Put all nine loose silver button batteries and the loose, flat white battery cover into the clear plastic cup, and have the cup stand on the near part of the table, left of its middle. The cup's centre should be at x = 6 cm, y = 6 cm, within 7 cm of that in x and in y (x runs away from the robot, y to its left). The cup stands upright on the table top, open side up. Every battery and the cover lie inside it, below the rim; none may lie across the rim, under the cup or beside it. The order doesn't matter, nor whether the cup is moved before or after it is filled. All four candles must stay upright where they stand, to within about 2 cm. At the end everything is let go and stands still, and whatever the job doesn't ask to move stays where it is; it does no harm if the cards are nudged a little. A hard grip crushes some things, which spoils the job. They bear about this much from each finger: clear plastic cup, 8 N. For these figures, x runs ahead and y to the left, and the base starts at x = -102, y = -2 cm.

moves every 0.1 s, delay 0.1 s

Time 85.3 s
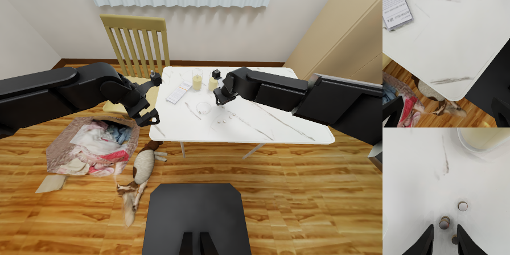C560 R536616349486596523586500551025e605552297 L467593317528594520558500418099e384536273

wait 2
R499504500
R499507500
R500509500
R501507501
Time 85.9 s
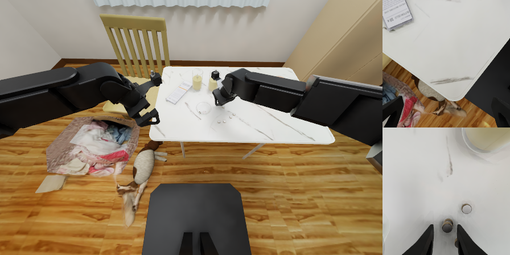C560 R535618349486596524586500551025e605553297 L467593317528594520558500418099e384536273

R502506502
R502507502
R502507501
R503507500
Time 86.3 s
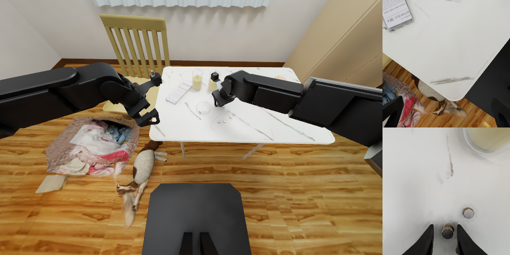C560 R535620350485596524586500551025e604554297 L467593317528594520558500418099e384536273

R502504501
R502504500
R502504500
R502504500
R502504500
R502504500
R502504500
R502504500
R502503500499500500495
R502503500499500500495
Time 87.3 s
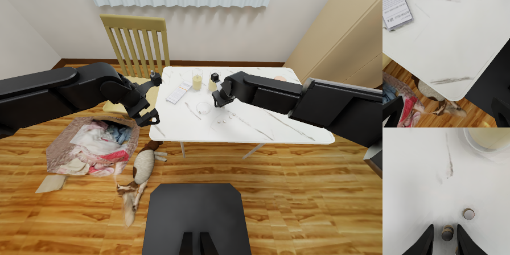C560 R535620350485596524586500551025e604554297 L467593317528594520558500418099e384536273

R502503500499501500493
R502503499499501500493
R502502499499500499493
R502502499499500499494
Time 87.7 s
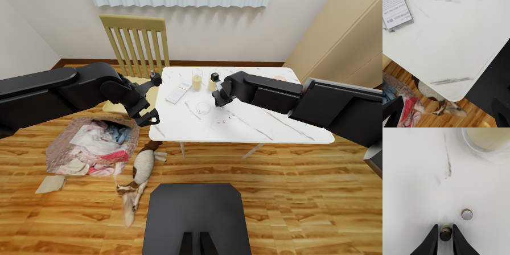C560 R535620350485596524586501551014e604554297 L467593317528594520558500418099e384536273

R502502500500501500495
R503502500500501500495
R503502499499501499495
R503502499499501499495
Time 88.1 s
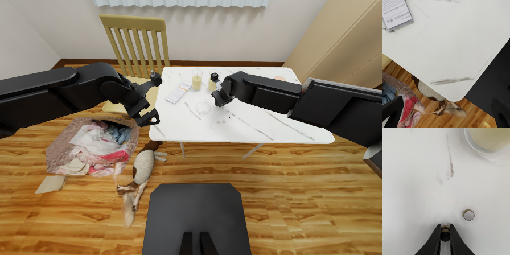C560 R534620350485596524586501552010e604554297 L467593317528594520558500418099e384536273

R503501500500501500506
R503501500
R504502499
R503501499
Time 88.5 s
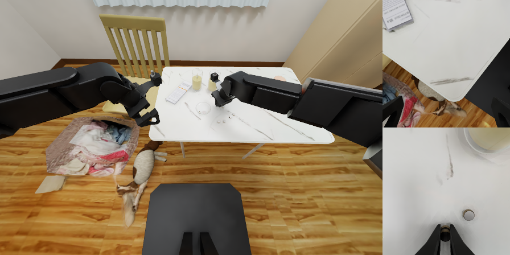C560 R534620350485596524586501551010e604554297 L467593317528594520558500418099e384536273

R502501499
R502501499
R502496499
R502491499
R500481499
R499472500
R493467500
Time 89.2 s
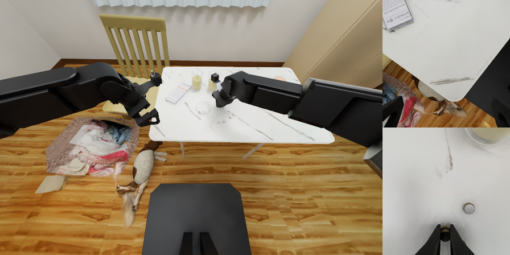C560 R535619348487597521587501550010e604554297 L467593317528594520558500418099e384536273

R489464501503498501500
R487471499502498501500
R487477500503498502500
R490484501503498502500
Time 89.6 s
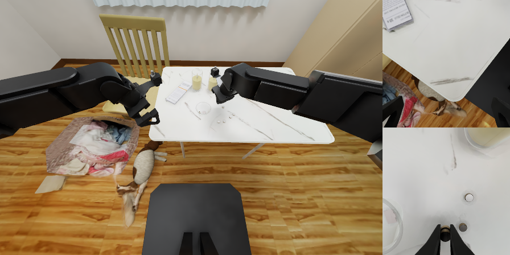C560 R534612347488597521587500549010e605551298 L467593317528594520558500418099e384536273

R492487502502498502500
R493488504502498501500
R493488504
R493488504503499502500
